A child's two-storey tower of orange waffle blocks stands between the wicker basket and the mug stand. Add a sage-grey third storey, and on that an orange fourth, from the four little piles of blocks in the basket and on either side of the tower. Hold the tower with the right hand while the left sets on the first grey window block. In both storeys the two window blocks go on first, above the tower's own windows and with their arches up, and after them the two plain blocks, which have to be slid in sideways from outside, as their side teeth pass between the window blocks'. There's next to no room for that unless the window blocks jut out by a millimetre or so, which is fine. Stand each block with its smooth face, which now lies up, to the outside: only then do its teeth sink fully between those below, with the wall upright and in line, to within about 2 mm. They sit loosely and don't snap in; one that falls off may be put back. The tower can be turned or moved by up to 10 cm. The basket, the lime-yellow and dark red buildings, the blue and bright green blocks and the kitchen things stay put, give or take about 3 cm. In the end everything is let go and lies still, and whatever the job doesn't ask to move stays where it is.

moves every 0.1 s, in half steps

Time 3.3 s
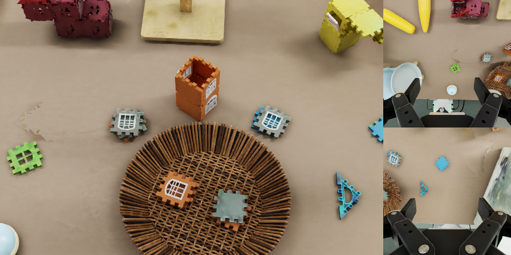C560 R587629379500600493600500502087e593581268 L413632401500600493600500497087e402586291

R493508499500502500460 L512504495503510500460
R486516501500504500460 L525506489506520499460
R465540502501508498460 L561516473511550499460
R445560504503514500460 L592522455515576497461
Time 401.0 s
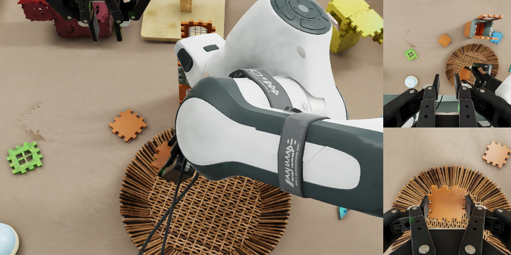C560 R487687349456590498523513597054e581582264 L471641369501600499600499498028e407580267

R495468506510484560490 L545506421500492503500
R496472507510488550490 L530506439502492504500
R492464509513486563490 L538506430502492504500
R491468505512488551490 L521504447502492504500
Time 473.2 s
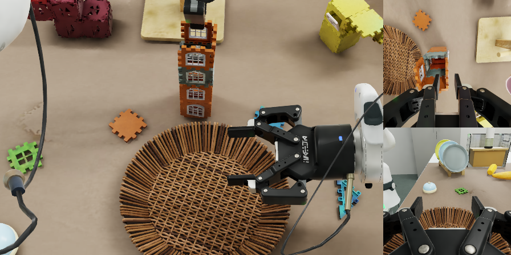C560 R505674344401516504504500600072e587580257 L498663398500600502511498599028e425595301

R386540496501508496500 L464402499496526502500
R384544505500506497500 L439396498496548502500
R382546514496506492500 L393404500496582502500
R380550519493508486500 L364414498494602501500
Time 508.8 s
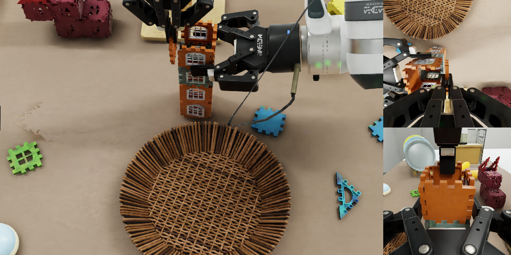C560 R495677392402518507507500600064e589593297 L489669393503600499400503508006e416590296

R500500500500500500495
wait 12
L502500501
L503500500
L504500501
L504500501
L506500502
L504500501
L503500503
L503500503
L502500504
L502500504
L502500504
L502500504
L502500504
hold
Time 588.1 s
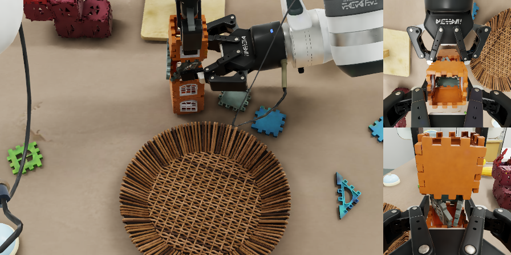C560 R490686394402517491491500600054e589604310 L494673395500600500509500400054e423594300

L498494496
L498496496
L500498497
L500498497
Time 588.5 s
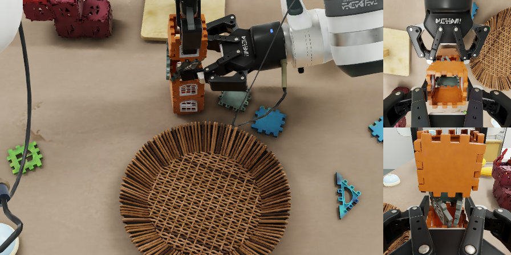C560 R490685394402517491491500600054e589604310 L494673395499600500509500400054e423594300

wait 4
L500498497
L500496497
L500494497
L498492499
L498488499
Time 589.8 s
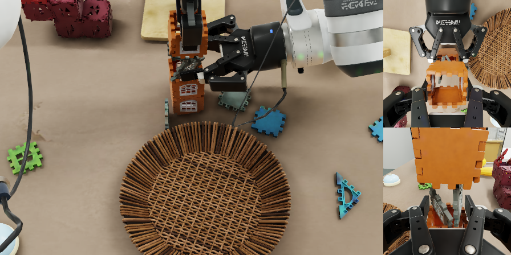C560 R490686394402517491491500600054e589604310 L494670395499600500509500400054e423594299

L500478497
L500476497
L500474497
L500472497
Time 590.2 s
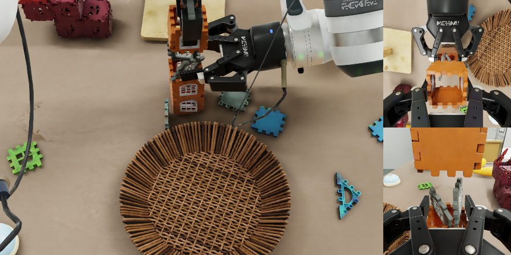C560 R490686394402517491491500600054e589604310 L494667395499600500509500400054e423594299

L498470499
L498468499
L500468500
L501470498
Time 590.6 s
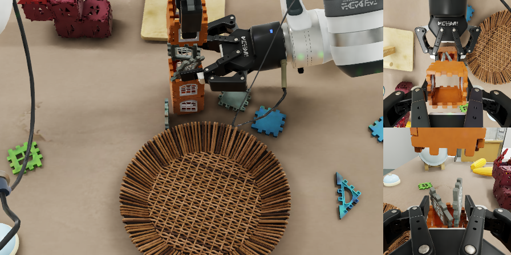C560 R490686394402517491491500600054e589604310 L494662395499600500509500400054e423594299

L501474498
L501478498
L501484498
L501490498
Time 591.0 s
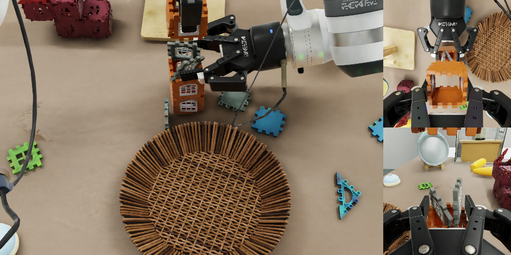C560 R490686394402517491491500600054e589604310 L494659395499600500509500400054e423594299

L501494498
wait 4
L494500501
L486500501
L465500505
L444500505
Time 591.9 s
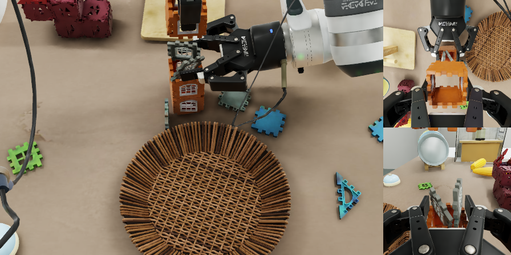C560 R490685394402517491491500600054e589604310 L493659395499600500509500400054e423593299

L417500506500502497500
L398502504
L409502500
L412504497501504493500
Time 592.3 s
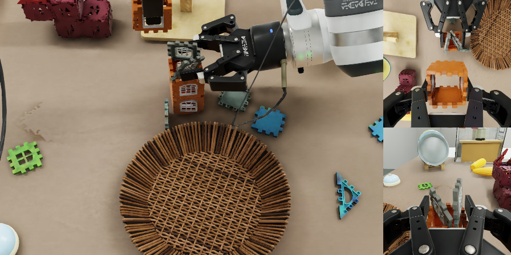C560 R490685394402517491491500600054e589604310 L480658397498600499508499400054e418591296

L414506496501506490500
L413508498502508488500
L406514500502508488500
L405520502503508487500
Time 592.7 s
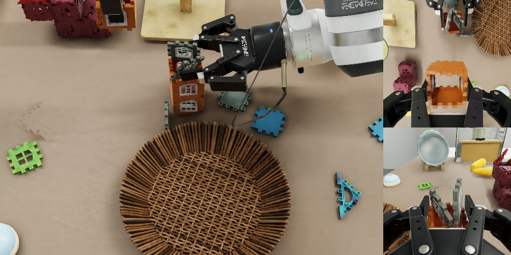C560 R490685394402517491491500600054e589604310 L466658398499600498504498400054e413588292

L409522500502508488500
L418538499502510488500
L423552498505510488500
L439556498505508488500
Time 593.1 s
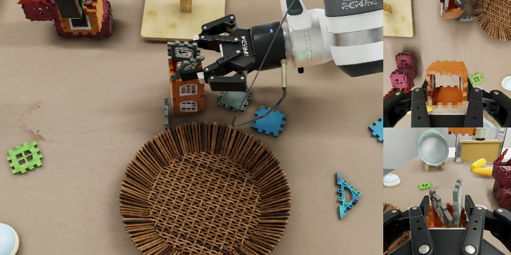C560 R490685394402517491491500600054e589604310 L452664399502600498498498400054e409586289

L450570497503506490500
L460580495503504490500
L467584496505504491500
L478592495504502493500
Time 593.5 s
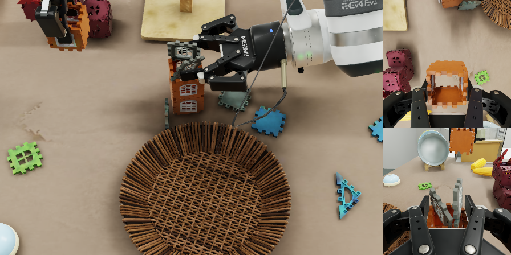C560 R490685394402517491491500600054e589604310 L447673399503600497495497400054e408585289

L485596496504500493500
L494590498504500493500
L499596502504498493500
L499600504504498493500
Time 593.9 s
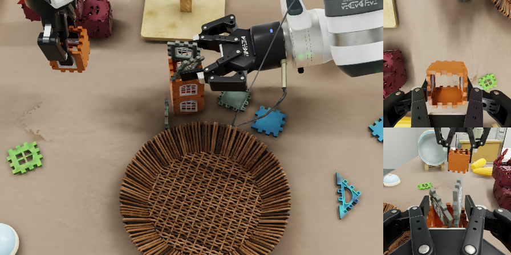C560 R490685394402517491491500600054e589604310 L446686398504600497494498400054e408586290

L501586506504498493500
L499582504504498493500
L499572507504496493500
L498564506504496495500
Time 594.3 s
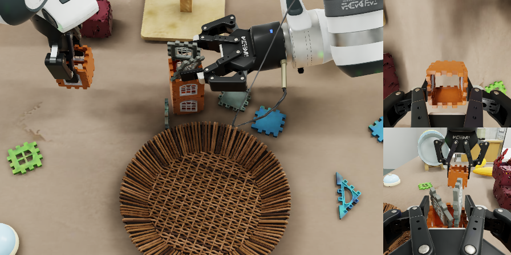C560 R490686394402517491491500600054e589604310 L446698398504600497494497400054e409588294

L498544506504496495500
L499538507504496495500
L499534507504496495500
L498534506504496495500
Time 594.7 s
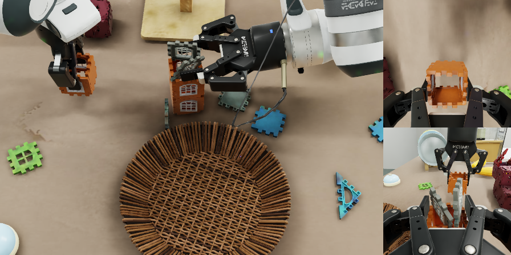C560 R490686394402517491491500600054e589604310 L446702398505600497494497400054e409589296

L498534506504496495500
L498530506504496495500
L496528507504498495500
L496526507504498495500
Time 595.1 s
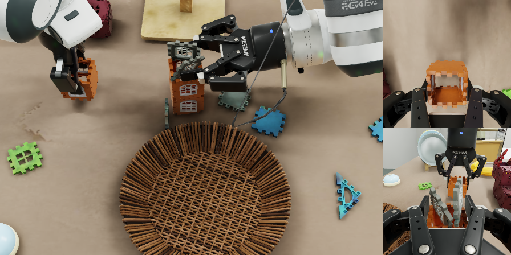C560 R490686394402517491491500600054e589604310 L446706398505600497494497400054e409589297

L496526507504498495500
L496524507504496495500
L496520507504496495500
L495516506504496495500
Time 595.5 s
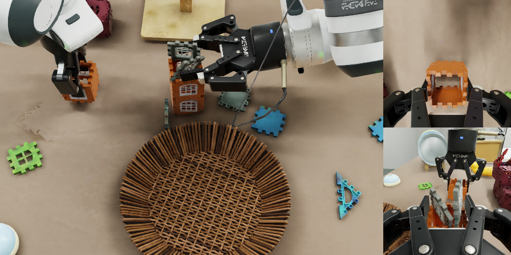C560 R490686394402517491491500600054e589604310 L446708398505600497494497400054e409590298

L495512506504496495500
L496510505504496495500
L496508505505496497500
L496508505505496497500
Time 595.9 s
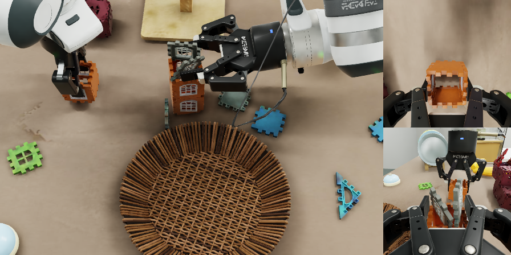C560 R490686394402517491491500600054e589604310 L446708398505600498494498400054e409590298

L497508503
L497504500
hold
hold
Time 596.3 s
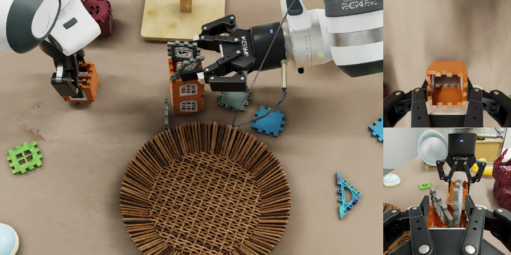C560 R490686394402517491491500600054e589604310 L445709399506600499495499400054e409590298

L501496498
L501496498
L501496498
L501496498
L501496498
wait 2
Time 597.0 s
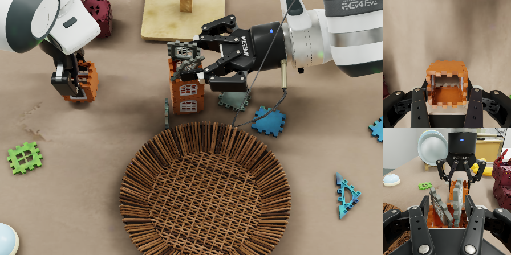C560 R490686394402517491491500600054e589604310 L445709399506600500495500400054e409590298

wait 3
L500502497
L501504498498502499500
L501506498
L501506498
L500506500
L502506501
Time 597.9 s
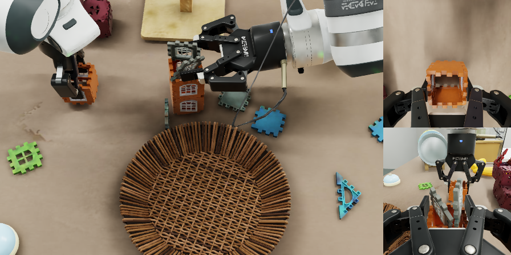C560 R490686394402517491491500600054e589604310 L445709398507600499495499400054e409590298

L500506503
L502506504
L502506504
L502508504
L502508504
L502508504
L501508506
L501508506
L502508507
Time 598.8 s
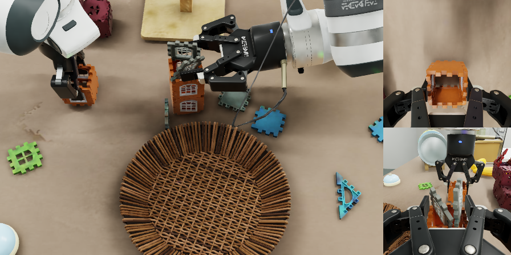C560 R490686394402517491491500600054e589604310 L445710398507600499495499400054e409590298

L501510506
L501508506
L500500500
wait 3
L500500500500500500507
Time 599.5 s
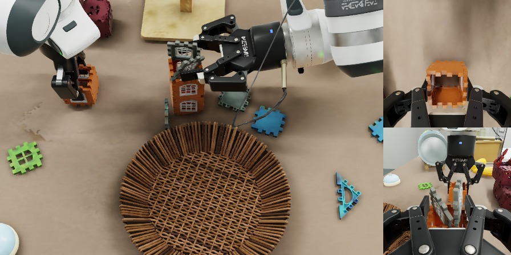C560 R490686394402517491491500600054e589604310 L446711398507600499495499400055e409590298

L500500500500500500507
L500500500500500500507
hold
hold
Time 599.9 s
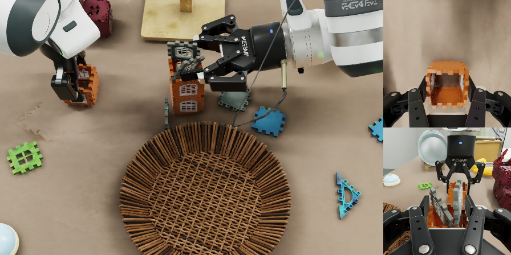C560 R490686394402517491491500600054e589604310 L446710398507600499495499400061e409590298

hold
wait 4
L500500500500500500514
L500500500500500500514
L500500500500500500513
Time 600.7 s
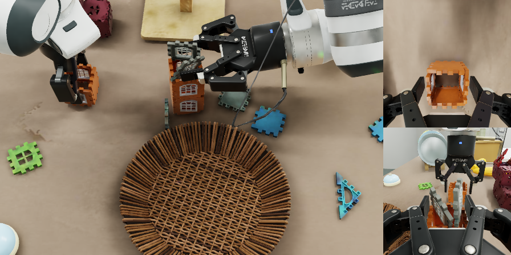C560 R490686394402517491491500600054e589604310 L446710398507600499495499400075e409590298

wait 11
L500494500
L500490500
L500474500
L500458500
L500432500
L498410496
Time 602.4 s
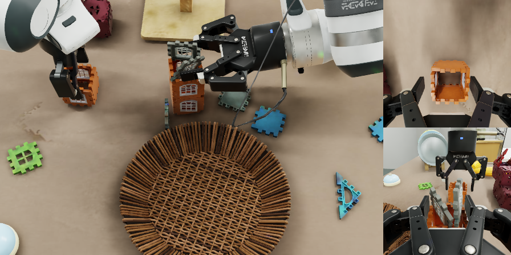C560 R490686394402517491491500600054e589604310 L446707399507600500494501400075e409589297

L496388492
L496372489
L499364489
L500360487
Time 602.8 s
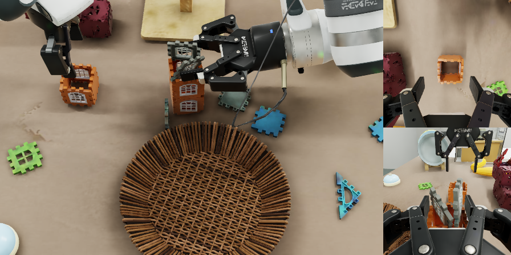C560 R490686394402517491491500600054e589604310 L446690400507600501494501400075e408586291

L519362487495500503500
L536364488496500505500
L567368488496502507500
L587372489495500509500
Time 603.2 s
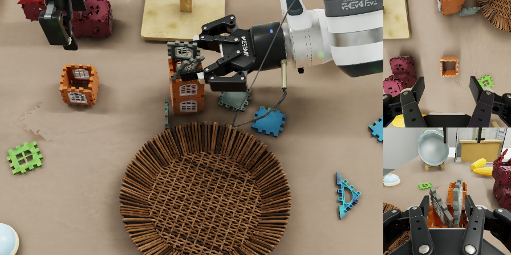C560 R490686394402517491491500600054e589604310 L452671398508600501491501400075e408585287

L594396490497500510460
L589418496497498513460
L576446503497496513460
L575470507497496513473
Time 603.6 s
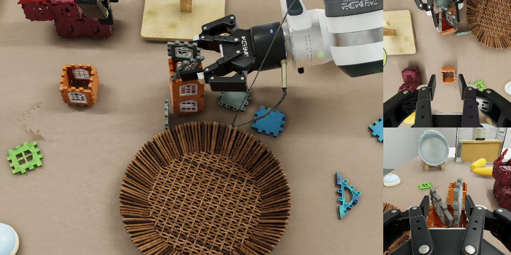C560 R490686394402517491491500600054e589604310 L467658396505600501489502401037e411585288

L573484509497496513489
L568492509497494510500
L548494508497494510500
L538494508498494509500
